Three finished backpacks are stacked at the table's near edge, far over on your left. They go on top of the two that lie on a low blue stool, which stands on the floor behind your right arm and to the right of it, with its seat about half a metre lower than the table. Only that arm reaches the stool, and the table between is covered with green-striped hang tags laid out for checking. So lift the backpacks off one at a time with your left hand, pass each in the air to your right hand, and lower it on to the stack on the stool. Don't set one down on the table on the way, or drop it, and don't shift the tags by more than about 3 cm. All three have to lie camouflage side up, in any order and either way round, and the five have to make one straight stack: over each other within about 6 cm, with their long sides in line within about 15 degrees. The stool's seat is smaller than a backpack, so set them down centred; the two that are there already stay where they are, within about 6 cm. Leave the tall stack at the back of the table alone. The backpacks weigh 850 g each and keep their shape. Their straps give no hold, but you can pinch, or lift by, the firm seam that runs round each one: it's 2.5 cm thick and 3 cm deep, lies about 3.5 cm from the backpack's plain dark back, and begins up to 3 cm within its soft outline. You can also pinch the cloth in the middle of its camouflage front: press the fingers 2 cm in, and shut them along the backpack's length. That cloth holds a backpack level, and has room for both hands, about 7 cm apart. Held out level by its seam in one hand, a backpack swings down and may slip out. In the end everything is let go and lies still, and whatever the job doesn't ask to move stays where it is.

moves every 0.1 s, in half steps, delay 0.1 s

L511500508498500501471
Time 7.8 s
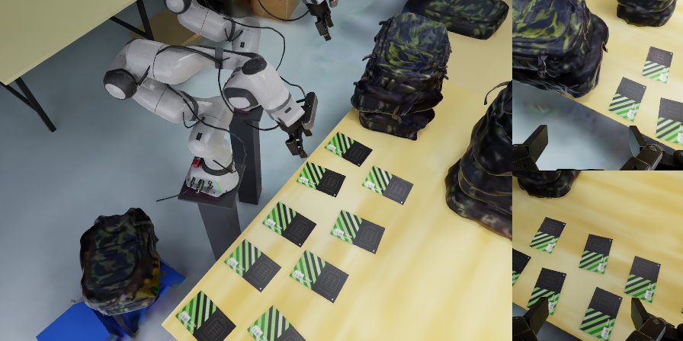C554 R529746449546588490476502403089e387699499 L564744597547588491478501403088e413700614

L522500514496502502471
L546500531497502504474
L569496546499504503484
L601496567500506504493
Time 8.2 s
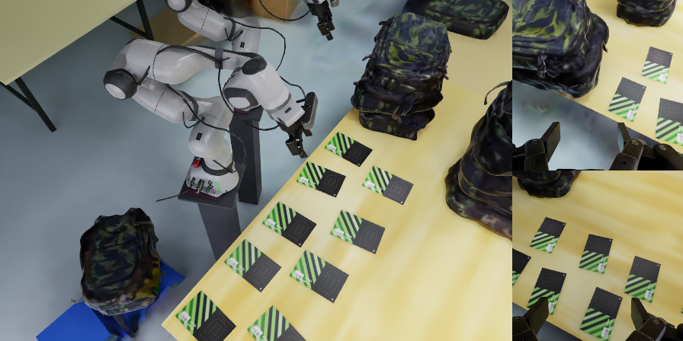C554 R529746449546588490476502403089e387699499 L566745599547588489478500403062e416697614

L627498583503508505500
L653504599503510507500
L672510608506512508500
L684516609506512508500
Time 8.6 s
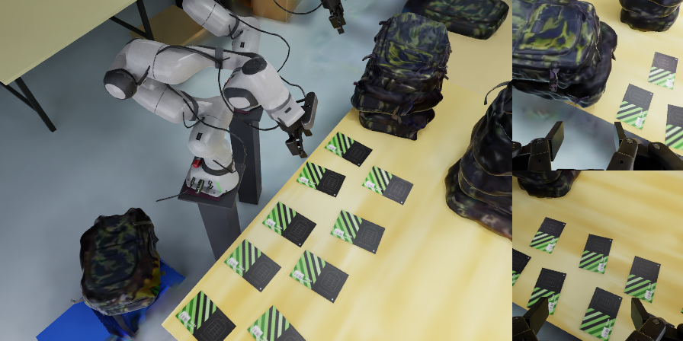C554 R529746449546588490476502403089e387699499 L580745610546588487474498403059e430686616

L692520607506512508500
L695526604503512507500
L696528603505514506500
L696532603504514505500
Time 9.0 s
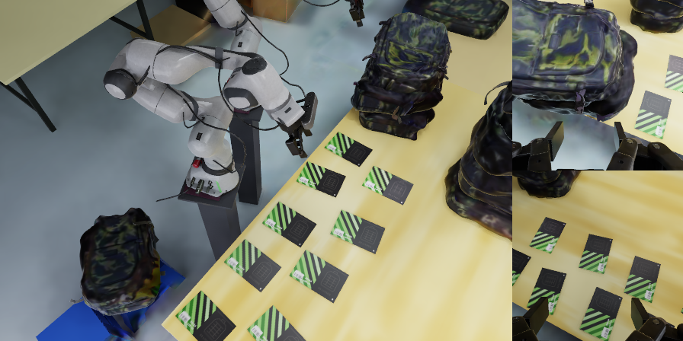C554 R529746449546588490476502403089e387699499 L603749626542589485470498405059e458674617

L697534604505514502500
L685536597507512501500
L672538590507512501500
L649536574507512501500
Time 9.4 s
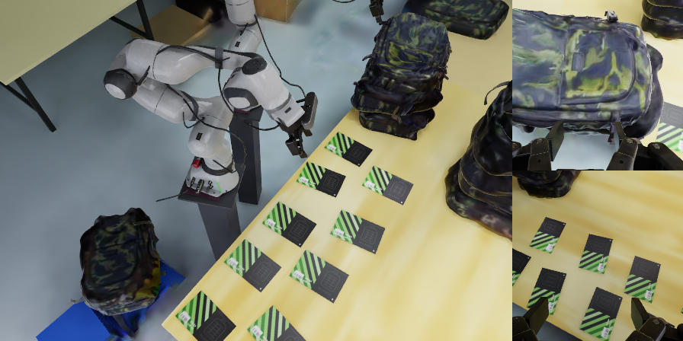C554 R529746449546588490476502403089e387699499 L628755640542589482465498406059e489673612

L630532562505512502500
L598522550505510502500
L576514541503510501500
L549500523500508500500
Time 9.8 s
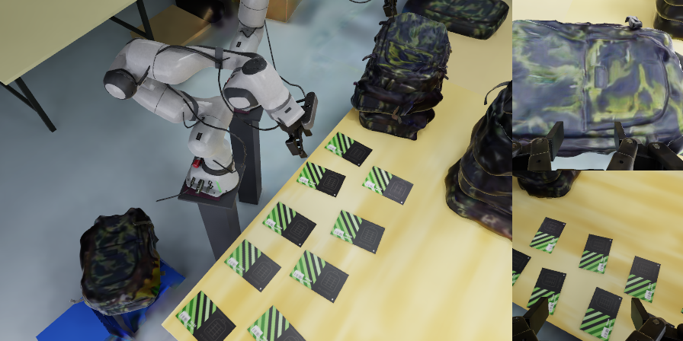C554 R529746449546588490476502403089e387699499 L644762649541590484462500407059e511679607

L529492510498506501500
L518488500
L512486497
L509488496
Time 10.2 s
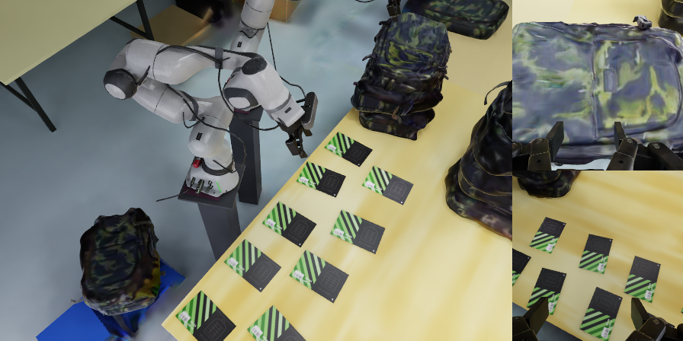C554 R529746449546588490476502403089e387699499 L648763652540590484461501408059e517683606

L506490495
L505492497
L504496498
hold
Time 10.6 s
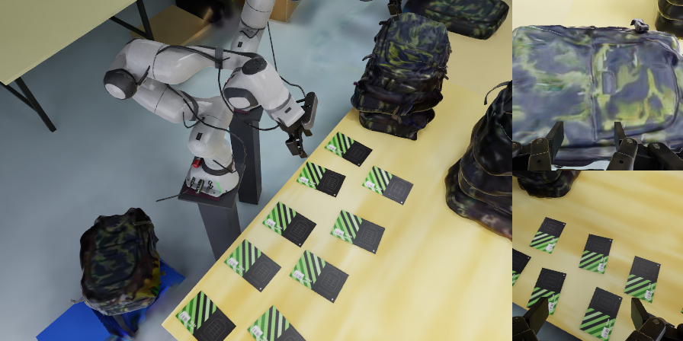C554 R529746449546588490476502403089e387699499 L649761652540590482460500408059e518683607

hold
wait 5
L505504496
L510508493
L522520485501500502500
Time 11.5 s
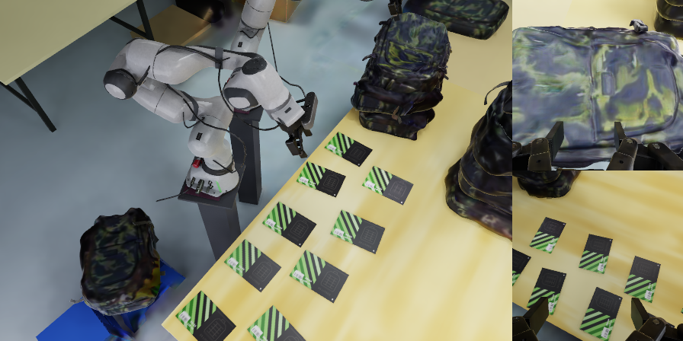C554 R529746449546588490476502403089e387699499 L650762651540590482459499409059e519683607

L532528480
L547544473504500503500
L558554468504500505500
L569570464504500505500
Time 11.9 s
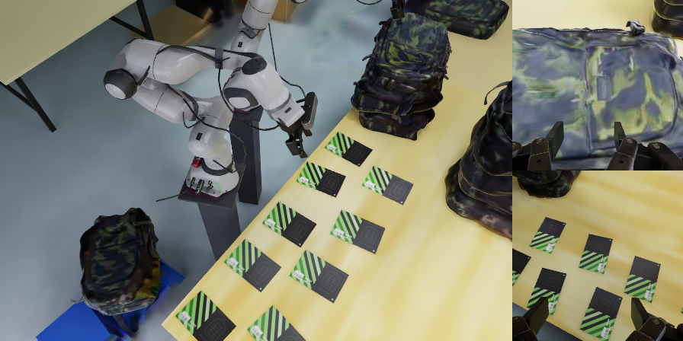C554 R529746449546588490476502403089e387699499 L653766647538590481457499409059e522686606

L577582463505498506500
L579592466505496506500
L579596471506494504500
L570590479505494502500
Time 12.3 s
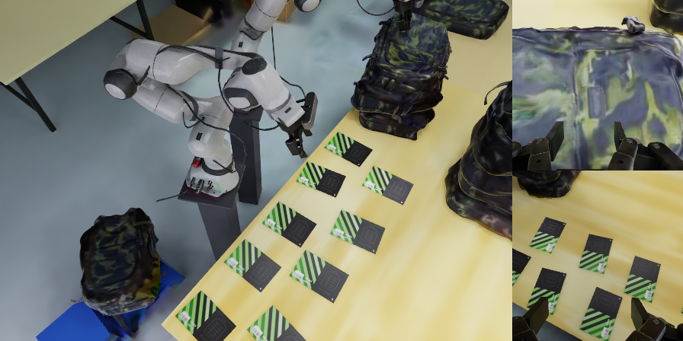C554 R529746449546588490476502403089e387699499 L661778640534592481455498411059e531693604

L560584486505494502500
L545568496504494500500
L534554501504492498500
L525538506503492496500
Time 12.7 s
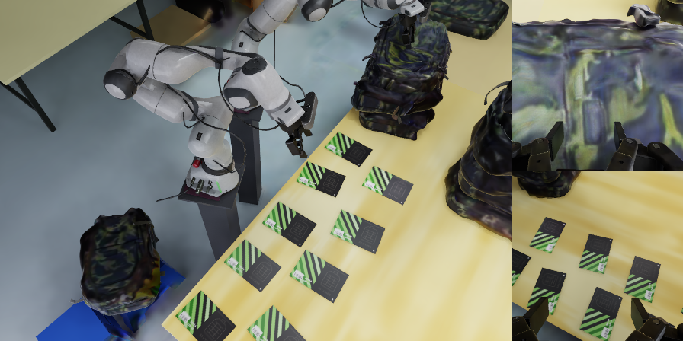C554 R529746449546588490476502403089e387699499 L668791636532593482455498411059e539701603

L518530505503492496500
L513528505501494497500
L511534504501494497500
L509540505504494498500
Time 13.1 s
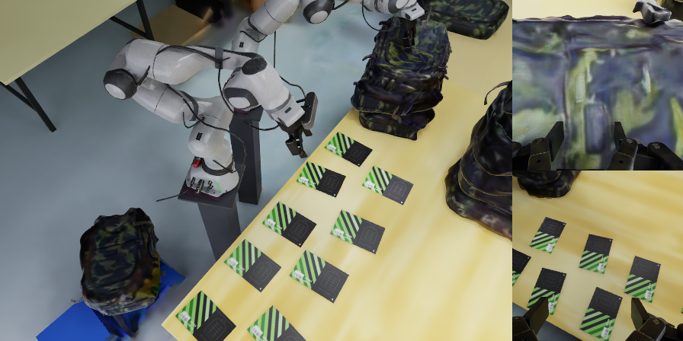C554 R529746449546588490476502403089e387699499 L669795636532593482455498410059e540703603

L509544505504496498500
L509544505
L509544505
L509544505
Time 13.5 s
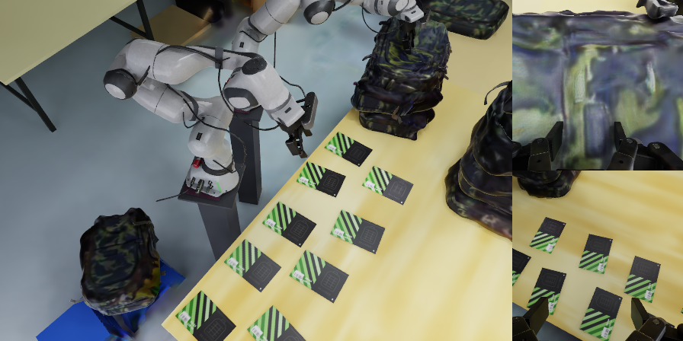C554 R529746449546588490476502403089e387699499 L670798636532593482456498410059e541705603

L507546505
L506546504
L506548504
L506550504
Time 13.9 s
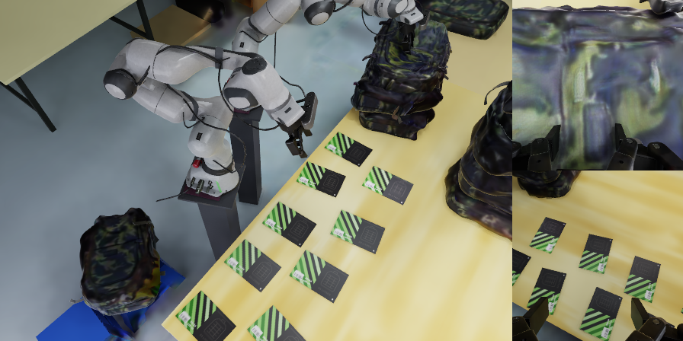C554 R529746449546588490476502403089e387699499 L670800636532593482457498410059e542706604

L506552504
L504558505
L504562505
L504562503505498497460
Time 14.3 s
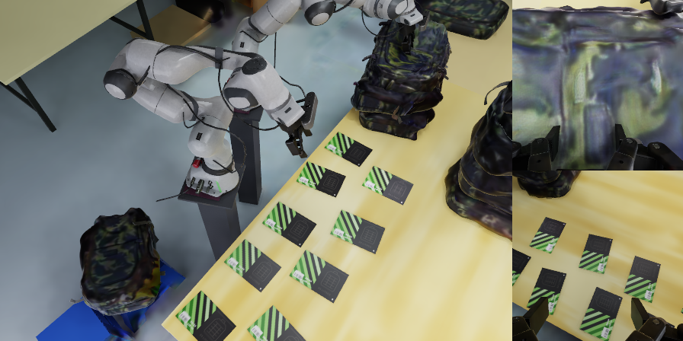C554 R529746449546588490476502403089e387699499 L670802636533593482457498410059e542706604

L502560504505498497460
L501556502504498500460
L497558493503500501460
L493560486502500504463
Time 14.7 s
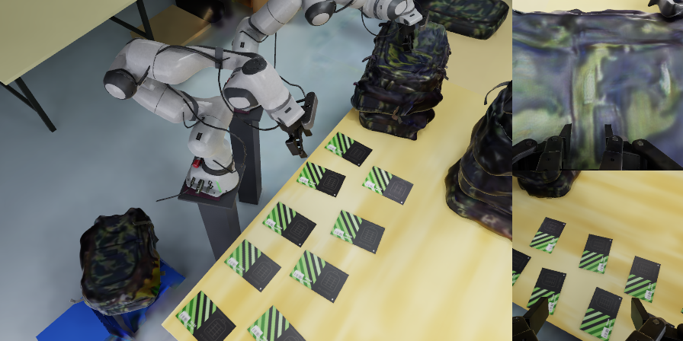C554 R529746449546588490476502403089e387699499 L671802639535592483458500409032e543707604

L490562485503500505472
L489562486503502505481
L489560486503502505483
L489560486503502505483
